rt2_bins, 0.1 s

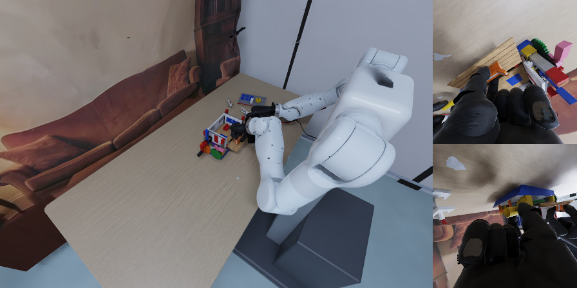R 424 -212 59, 11 88 -45, -97 -1 -26, 13, tips 13 -136 185, 8 -159 187, -6 -136 119, 4 -135 105, 26 -135 103. L 394 -48 74, -8 -27 -96, 100 2 -9, 13, tips 22 140 187, 22 165 184, -2 143 106, 14 142 90, 40 133 86. Camera 75 610 843, 39 -54 -75, -81 -59 0

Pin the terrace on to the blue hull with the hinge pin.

0 128 131 128 128 128 128 255 128 128 128 128 128 128 128 128 128 128 128 128 128 128 128 128 128 128 128 128 128 255 128 128 128 128 128 128 128 128 128 128 128 128 128 128 128
